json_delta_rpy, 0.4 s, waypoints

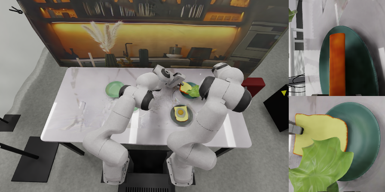R 519 -450 130, 10 60 -79, 4 -80 -60, 8. L 613 -285 69, -23 -83 -51, 13 49 -86, 14. Camera -199 -8 1183, 53 3 -85, 2 -100 -2

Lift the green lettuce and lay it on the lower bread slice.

{"right": {"position": {"x": 0.1, "y": 0.1, "z": 0.0}, "grip": 0.08}, "left": {"position": {"x": -0.4, "y": -0.5, "z": -0.2}, "rotation": {"roll": -0.1, "pitch": 0.1, "yaw": 0.0}, "grip": 1.00}}
